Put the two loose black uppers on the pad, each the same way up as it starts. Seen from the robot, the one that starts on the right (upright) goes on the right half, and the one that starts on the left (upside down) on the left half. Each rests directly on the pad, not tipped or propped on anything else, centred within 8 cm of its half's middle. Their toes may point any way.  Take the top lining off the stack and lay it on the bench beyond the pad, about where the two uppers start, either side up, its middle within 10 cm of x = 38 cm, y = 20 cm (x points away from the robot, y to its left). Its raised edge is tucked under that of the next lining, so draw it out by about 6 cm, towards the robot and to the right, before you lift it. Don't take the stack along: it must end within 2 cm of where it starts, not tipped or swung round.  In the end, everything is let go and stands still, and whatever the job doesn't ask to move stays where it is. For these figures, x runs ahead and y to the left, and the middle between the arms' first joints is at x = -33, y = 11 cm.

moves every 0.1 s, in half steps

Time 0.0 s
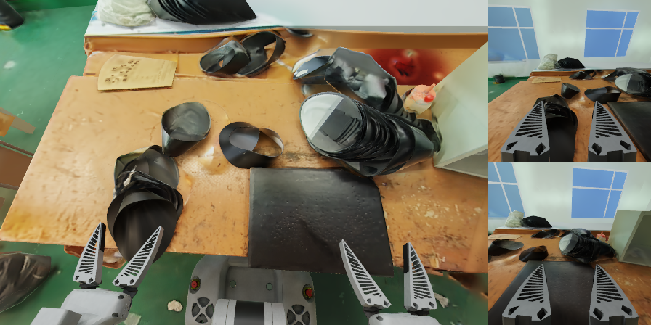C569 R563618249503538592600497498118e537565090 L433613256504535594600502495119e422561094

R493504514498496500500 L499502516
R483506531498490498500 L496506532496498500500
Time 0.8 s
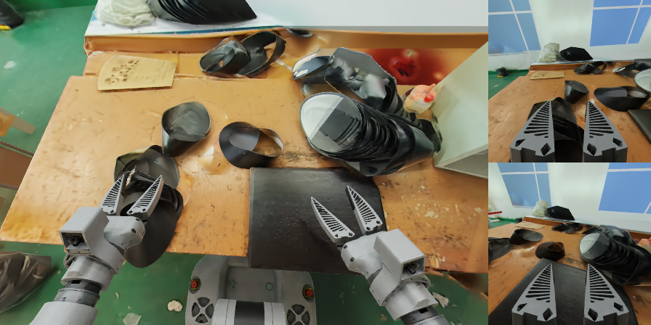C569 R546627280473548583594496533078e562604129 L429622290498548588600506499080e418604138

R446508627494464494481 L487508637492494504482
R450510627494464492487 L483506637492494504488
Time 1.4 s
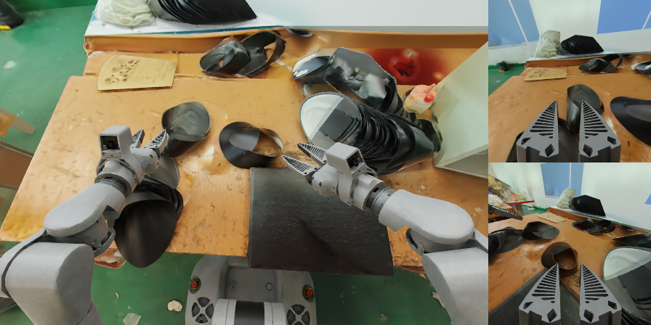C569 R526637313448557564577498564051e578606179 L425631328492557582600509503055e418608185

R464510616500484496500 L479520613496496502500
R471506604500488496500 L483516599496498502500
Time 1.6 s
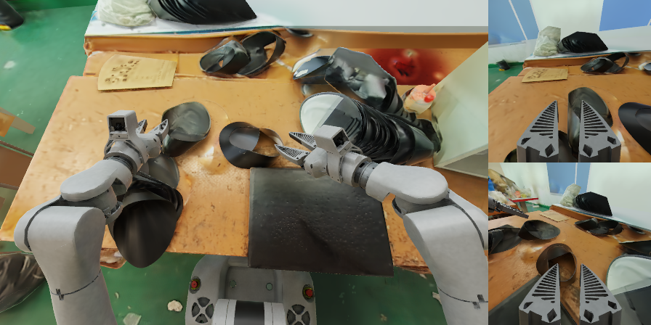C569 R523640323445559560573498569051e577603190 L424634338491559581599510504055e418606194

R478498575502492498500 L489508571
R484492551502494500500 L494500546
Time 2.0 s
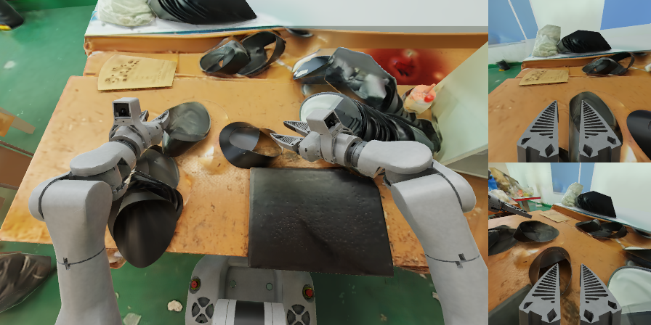C569 R520640332444559558570497571051e575600199 L423635346491559580599510504055e417603201

R498496504 L498496502
R498498502 L498498502
R496498502
R496496502
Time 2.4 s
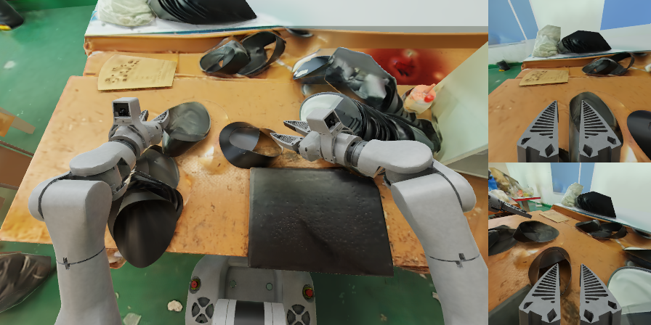C569 R520640332444559558570497571051e575600199 L423635346491559581599511504055e417603201

hold
hold
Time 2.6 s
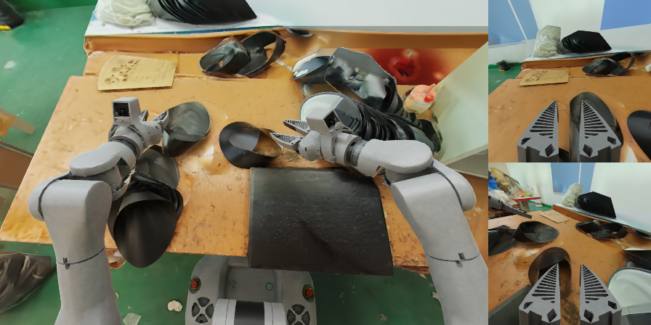C569 R520640332444559558570497571051e575600200 L422635346491558581599511504055e417603201

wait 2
R496512504 L500510506500498500500
R494522508 L499520512
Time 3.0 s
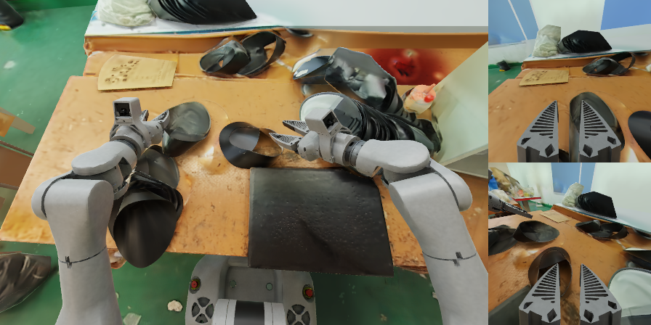C569 R519641332443559558570497571051e574600200 L422636347490558581599511504055e418603201

R491540514 L497538518
R489550523 L493550524
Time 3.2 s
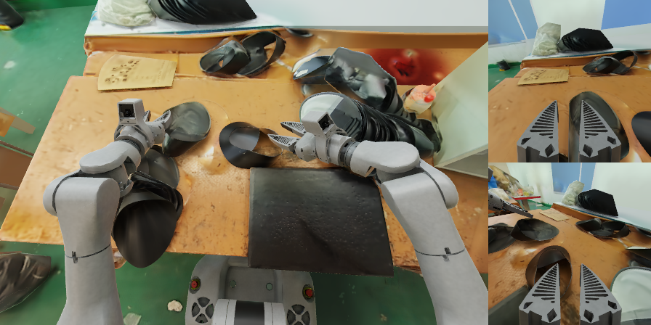C569 R518646334443559558570497571051e572601200 L422640349490558581599511504055e418603202

R487550523502502500500 L495552524
R489544523 L495548524498498500500
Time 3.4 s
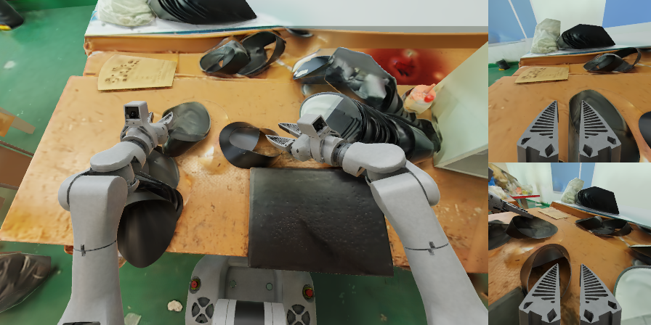C569 R517651336444558559570496571051e570601201 L421646351490559580599511505055e418603203

R491534514 L497532516
R494520510 L498518510
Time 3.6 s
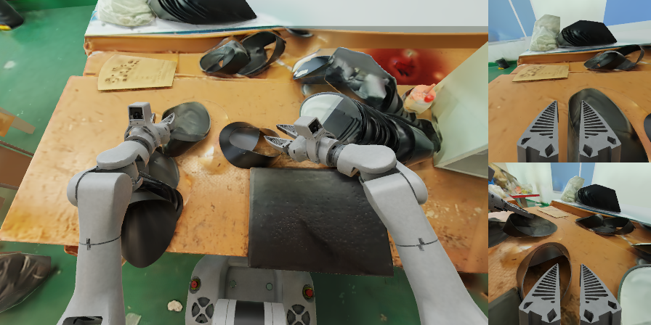C569 R516654337444558559570496571051e568601202 L421649353490559580599511505055e418602204

R498508506500502500460 L498508506500498500460
R500502504500502500460 L500502502500498500460
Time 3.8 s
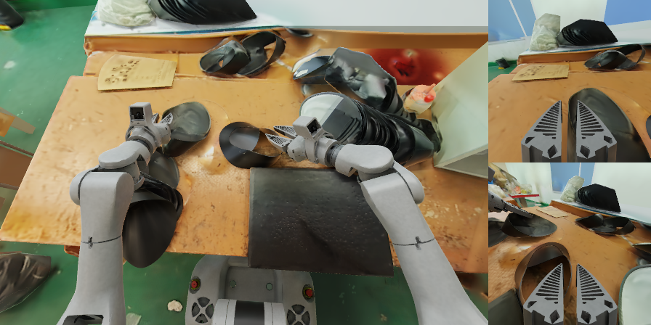C569 R516655338444558559571496571019e568601202 L421649353489559580599511505023e419602204

R502500502500500500468 L500498500502500500465
R504502500500500500492 L498498500500500502489
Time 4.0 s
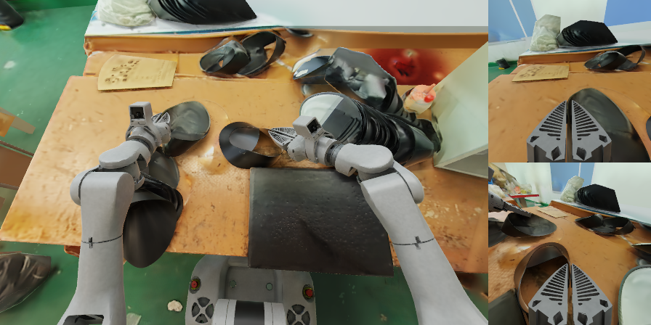C569 R516655338444558559571496571006e568601202 L421649354489559580599511505009e419602204

R502502500500500500494 L498502498500500500492
R502502498500500500494 L500502498500500500492
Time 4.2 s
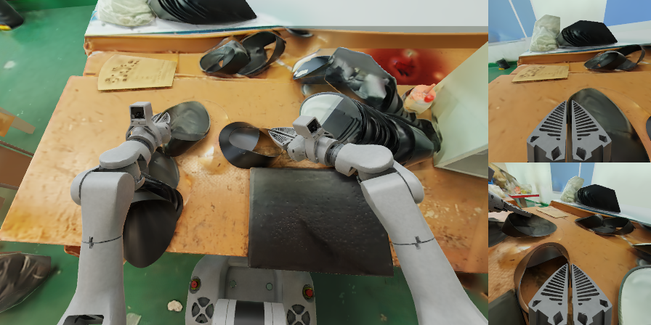C569 R516654338444558559571496571006e568601202 L421649354489559580599511505009e419602204

R502502498500500500494 L498502498500500500492
R504492498 L500488498
R506482498 L500472498
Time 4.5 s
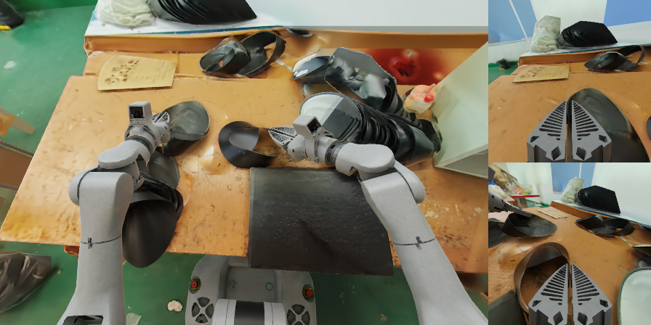C569 R516653338444558559570495571006e568601202 L421648353489559580599511505009e419602204

R514466495 L500446500
R520450493 L500424502
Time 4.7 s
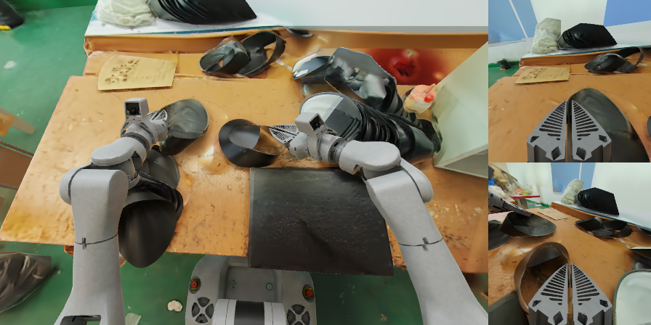C569 R517649338444558559570495571006e569600202 L421642353489559580599512505009e418601205

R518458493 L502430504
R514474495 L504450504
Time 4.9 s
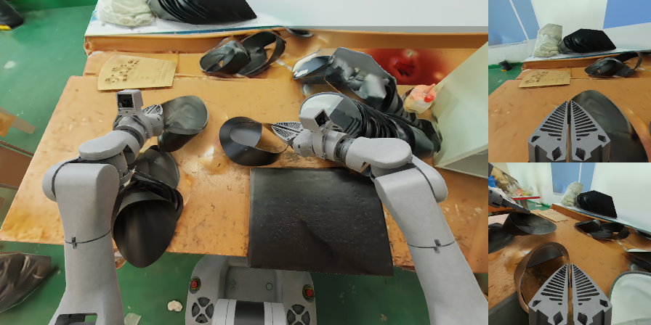C569 R518645337444558559570495571006e571600202 L421636353489559580599512506002e418600207

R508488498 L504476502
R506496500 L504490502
